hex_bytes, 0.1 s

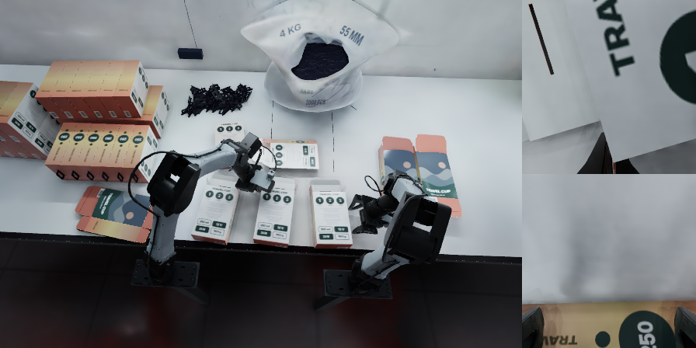R 319 958 362, -44 90 -1, -1 -2 -100, 84. L -16 962 484, 38 91 -13, -42 5 -91, 1. Camera 987, 0 87 50, 100 1 0

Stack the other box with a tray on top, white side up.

80080080080080080024B81F7F87C480B80580AFF6
